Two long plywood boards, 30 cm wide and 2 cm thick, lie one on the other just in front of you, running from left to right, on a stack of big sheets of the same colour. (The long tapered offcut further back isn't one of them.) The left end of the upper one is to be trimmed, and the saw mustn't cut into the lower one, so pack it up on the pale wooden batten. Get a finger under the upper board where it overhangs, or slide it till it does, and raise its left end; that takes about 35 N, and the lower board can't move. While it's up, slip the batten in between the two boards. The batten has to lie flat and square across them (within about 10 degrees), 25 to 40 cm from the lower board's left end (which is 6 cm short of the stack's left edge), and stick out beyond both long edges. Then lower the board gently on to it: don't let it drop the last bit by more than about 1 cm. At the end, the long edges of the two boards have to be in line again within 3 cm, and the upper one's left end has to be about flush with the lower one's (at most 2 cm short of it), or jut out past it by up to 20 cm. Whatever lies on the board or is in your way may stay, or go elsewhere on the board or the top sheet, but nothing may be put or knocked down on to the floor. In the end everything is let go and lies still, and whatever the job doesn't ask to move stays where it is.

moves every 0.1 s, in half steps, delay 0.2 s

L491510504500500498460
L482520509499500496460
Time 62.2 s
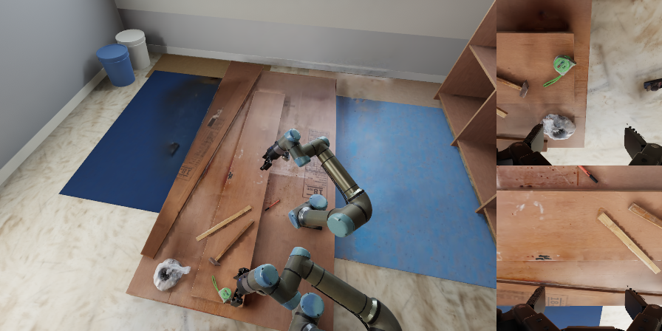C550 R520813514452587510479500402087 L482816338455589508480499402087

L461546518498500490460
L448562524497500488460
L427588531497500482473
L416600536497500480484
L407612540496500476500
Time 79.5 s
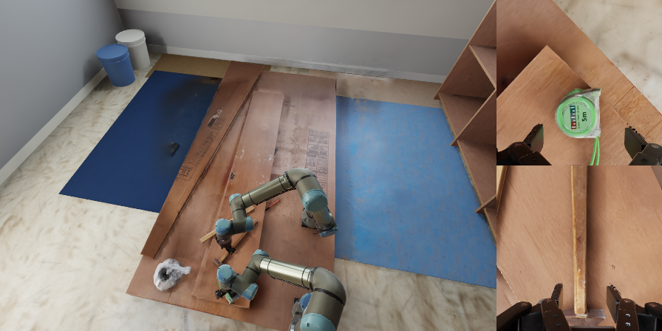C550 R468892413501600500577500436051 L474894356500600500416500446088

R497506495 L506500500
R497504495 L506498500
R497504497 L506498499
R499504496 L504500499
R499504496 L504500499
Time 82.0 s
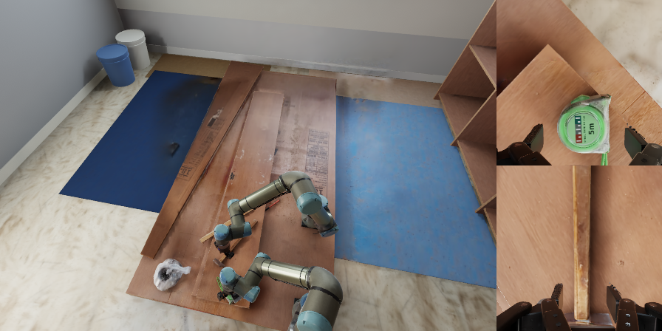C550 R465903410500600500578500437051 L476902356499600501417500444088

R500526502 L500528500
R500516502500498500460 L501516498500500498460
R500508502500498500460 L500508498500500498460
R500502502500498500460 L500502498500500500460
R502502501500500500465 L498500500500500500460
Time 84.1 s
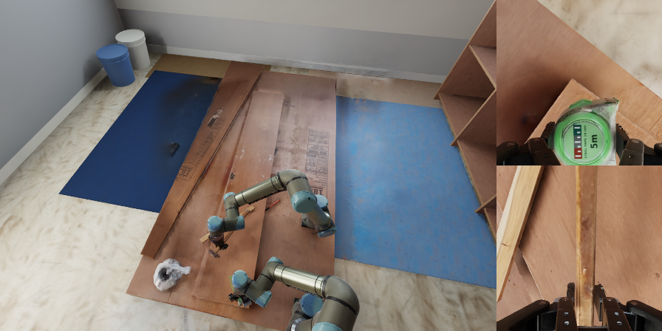C550 R454899424500600500584500445024 L494902352500600500408500461065

R401502622500476500490 L624514470500540500490
R401502622500476500490 L586548480500528500490
R401502620500476500490 L549574490502516500490
R403502620500476500490 L515580496
R403502622500476500490 L508562498
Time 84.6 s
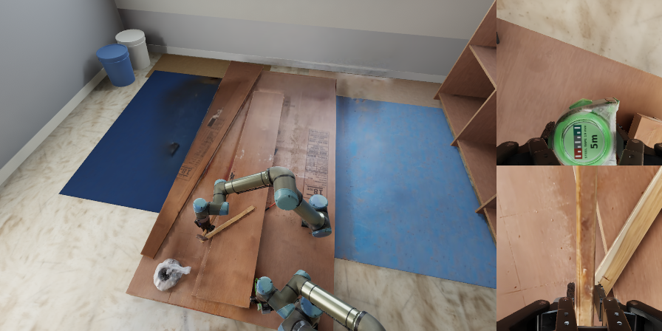C550 R431900452500600500593500462024 L520907346500600500401500488065

R415518604500480500490 L502540500
R426534591500482500490 L502530500
R460564552500490500490 L500514500
R480580528 L500508500
R499574504 L500502500500500500518
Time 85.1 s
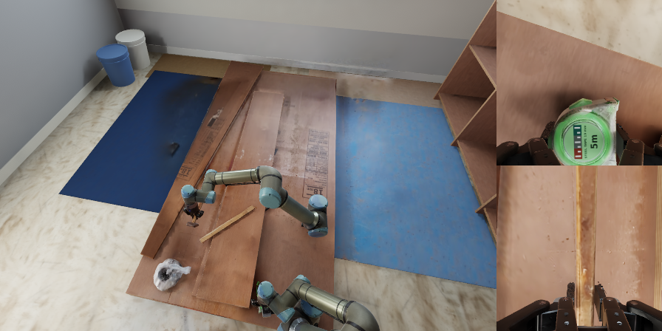C550 R412904475500600500598500478024 L522918346500600501401500490065

R499554502 L500502500500500500518
R500532502 L502486500500500500518
R500526502 L502470500500500500513
R500514502 L494436501503496497500
R500506502 L489416499504492493500
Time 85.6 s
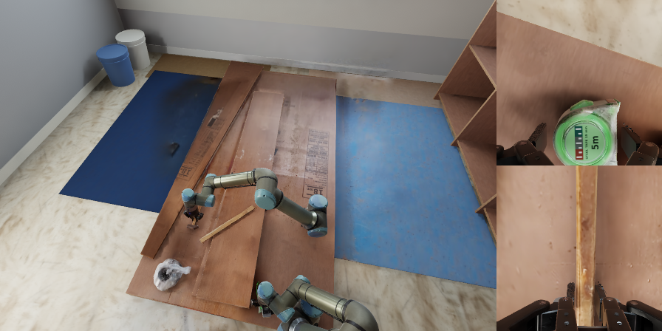C550 R410917477500600500598500479024 L522918345501600501401501490082

R500500502500500498525 L471430491518476475500
R500500502500500498525 L459458486529464460500
R500486500500500500525 L445486479537452445463
R500472500500500500518 L444486481539450444463
R500438500500500500505 L441492480539448443464
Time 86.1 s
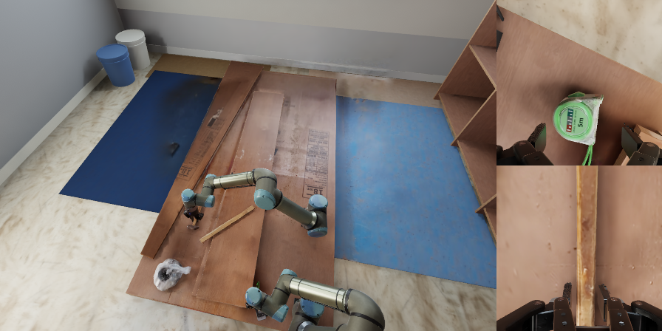C550 R410918477500600500598500479038 L517905344517597515405521475082

R500414500 L443490479539450444479
R525396502500506502500 L441490480539450444493
R548396502500514502500 L441490480539450444500
R599432506500528500500 L442494482537452445500
R630468506500538500500 L444496483536454447500
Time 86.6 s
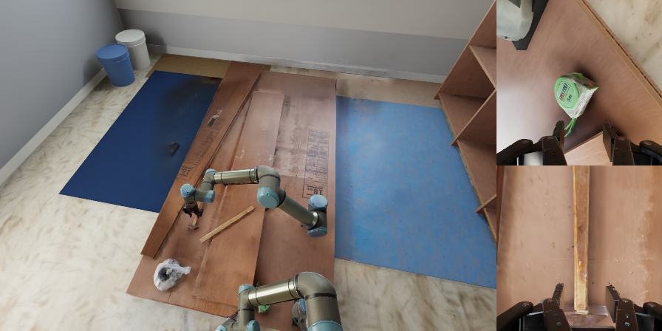C550 R413903477500600500597500477049 L504902339543571555441568457046

R653494508500544500500 L459516494529464460500
R650496507500544500500 L474534503521472470500
R651498509500542500500 L493544512511486485500
R651498509500542500500 L499540513505494495500
R647496508500542502500 L504524509
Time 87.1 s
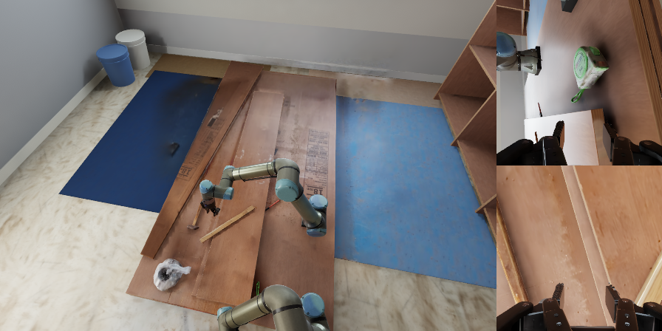C550 R443898479501600500586500449049 L494905337541540582481591464045

R645498508500542500500 L503510503
R624498507500536500500
R605498506500530500500
R569498503500522502500
R550498502500516500500
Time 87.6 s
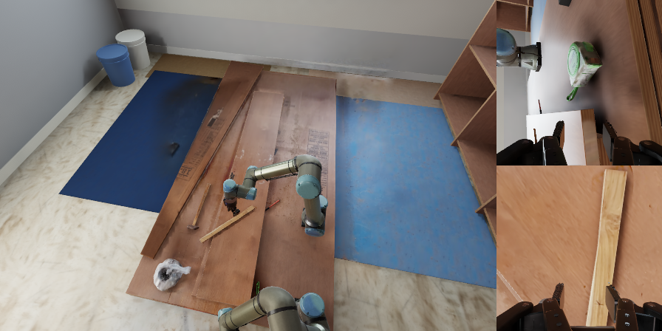C550 R475898480501600500566500425049 L494909339541539583482592465045

R521498503500506500500
R511498501
hold
hold
hold
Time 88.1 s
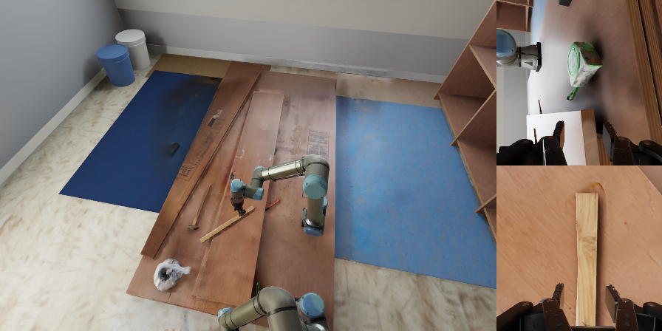C550 R484898481500600500560500420049 L494909339541539583482592465045

R504508501
R506520500
R511538503
R513550503
R511544503
R506534500
R502524501
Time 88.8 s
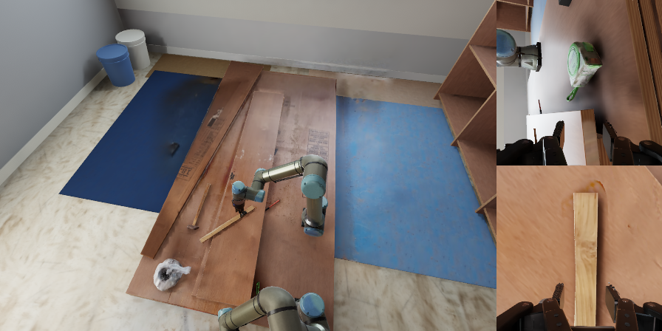C550 R486904481500600500560500420049 L494909339541539583482592465045

R502522500
R500514500500500500460
R500508500500500500460
R502504500500500500460
R502504500500500500467
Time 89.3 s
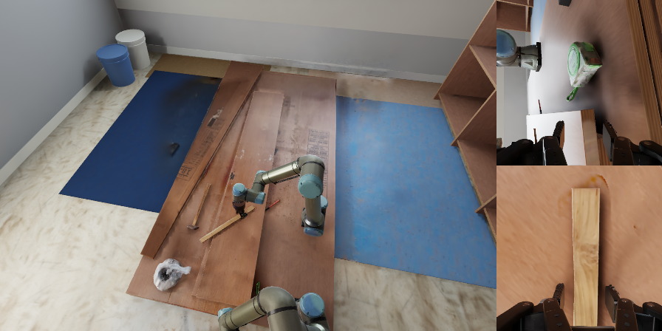C550 R486909481500600500560500420040 L494909339541539583482592465045

R502488500500500500471
R502472500500500498471
R523460486500502498471
R543460473
R584478448500506502490 L502506508
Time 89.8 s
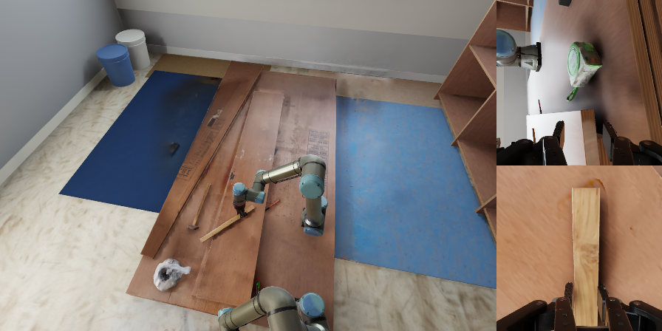C550 R487906481500600500559500420029 L494909339541539583482592465045

R607492435500508502490 L505514513
R627500422500510502490 L507516521
R628498420500508500490 L509516520
R631500417500508500490 L509510520
R632500419500508500490 L509506518
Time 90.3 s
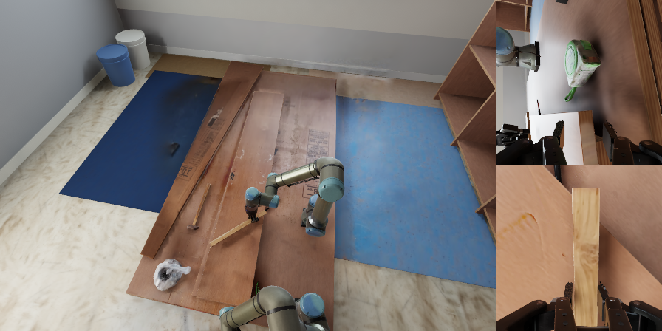C550 R508903468500600500555500416029 L495911341541539583482592465045

R634500418500508500490 L509502518
R632500419500508500490 L507500519
R634500418500508500490 L508500516
R634500418500508500490 L506500515
R634500420500508500490 L505500513
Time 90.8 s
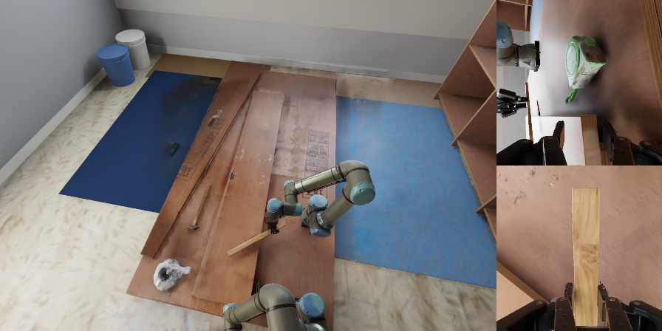C550 R539903449500600500549500413029 L497912345541539583482592465045

R634502418500508500490 L505500511
R632502421500510502490 L503500505
R632502419500510502490
R618502430500508500490
R602502439500506500490
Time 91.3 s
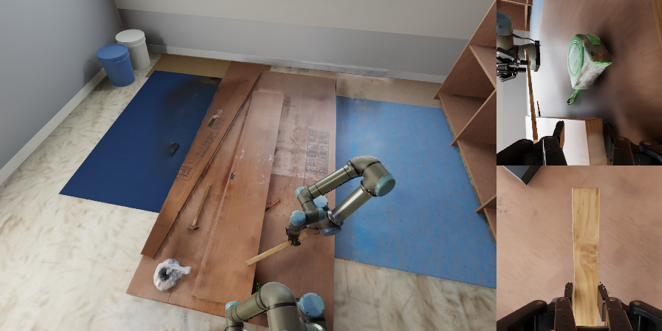C550 R570903430500600500543500410029 L499912347541539583482592465045

R564522461
R537540474
R513550493
R508542498
R500524500
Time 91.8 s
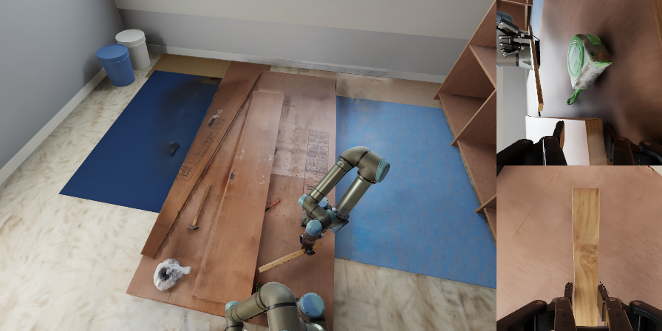C550 R587908419500600500539500408029 L499912347541539583482592465045

R500510500
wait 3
L500500502
L500498502
L500496500
L500496500
L500496500
L500496500
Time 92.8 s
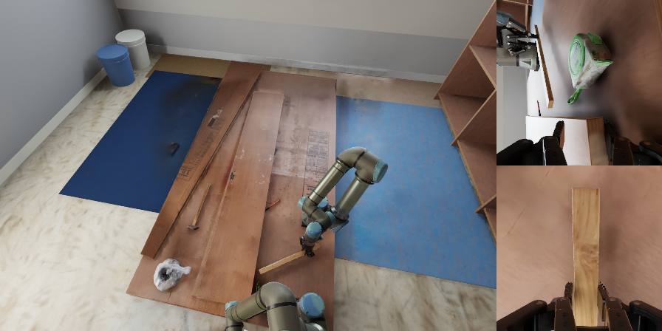C550 R588912419500600500540500408029 L499912348541539583482592465045

L500494500
L500494500
L500500500
L500500500
L498514500
L500510500
L502508500
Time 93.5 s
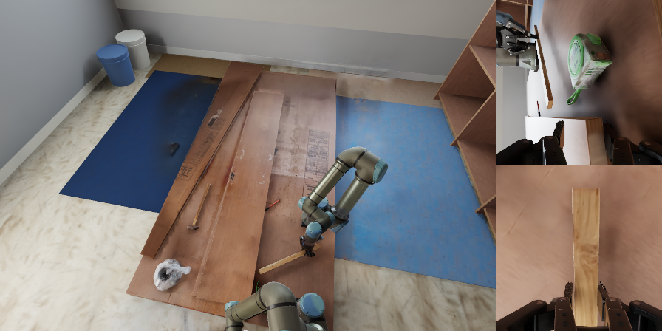C550 R588912419500600500540500408029 L498912348541539583482592465045

L505504495
L503506495
L507496494
L505500495
L503498497
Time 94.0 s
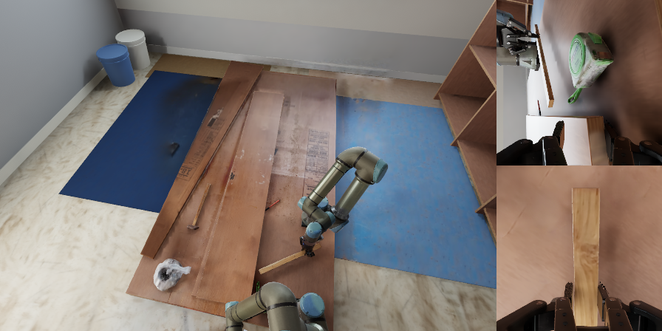C550 R588912419500600500540500408029 L498912347540539583482592465045

hold
hold
L500500500
L500498500
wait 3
L500498500
hold
L500498500
hold
hold
L500498500
hold
L498498500
hold
L498496500
hold
L498496500
L496498501
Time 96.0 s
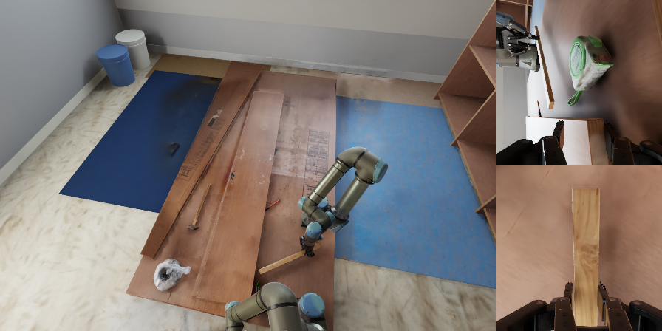C550 R588912419500600500540500408029 L499911347541539583482592465046

L496496501
L496496501
L496496501
L496496501
L496496501
L496496501
L496496501
L496496501
L496496501
L496496501
L496496501
L496496501
L496494501
L496494501
L496494501
L496494501
L496492501
L496492501
L496492501
L496490501
L496492501
L496492501
L494494501
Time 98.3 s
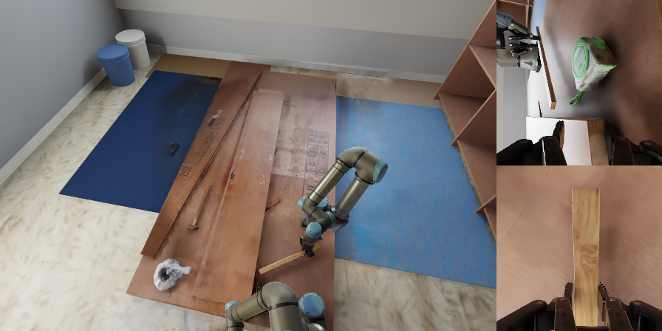C550 R588912419500600500540500408029 L499910347541539582482592465046

L494494501
L496496501
L497496503
L497496503
L497496503
L497496503
L497496503
L497496503
L497496503
L499496502
L499496502
L497496503
L496496501
L496496501
L496496501
L497496503
L497494503
L497494503
L497492503
L497490503
L497488503
L497486503
L497484503
L497482503
L497480503
L497478503
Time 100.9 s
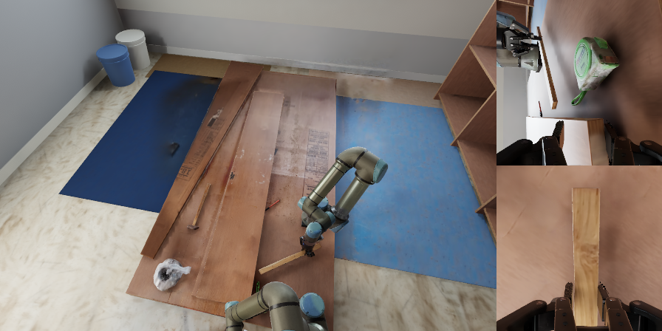C550 R588912419500600500540500408029 L499909347541539582482592465046

L497476503
L497474503
L500500500
L500500500
L502484501
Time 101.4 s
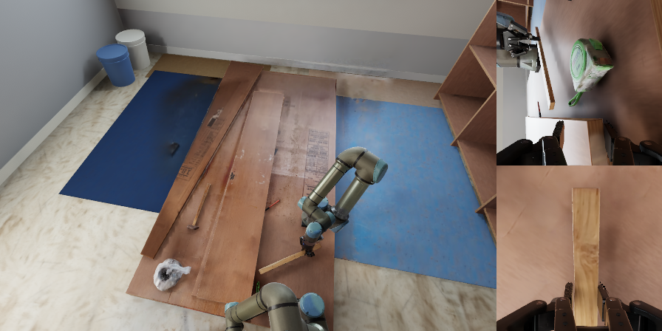C550 R588912419500600500540500408029 L499911346541539582483592465045

L500496502
hold
L500508502
hold
hold
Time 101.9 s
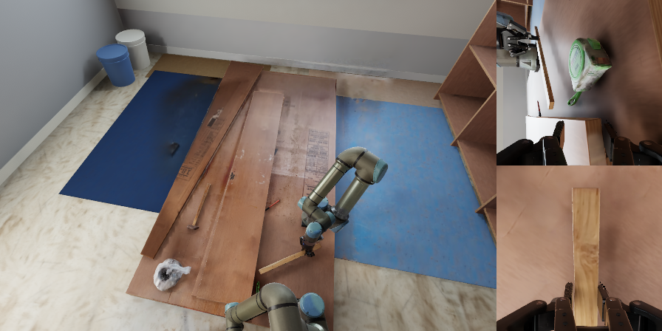C550 R588912419500600500540500408029 L499911346541539583482592465045

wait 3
L500504502
L499504504
L498504507
L499502504
L499502504
L500500506
L500500506
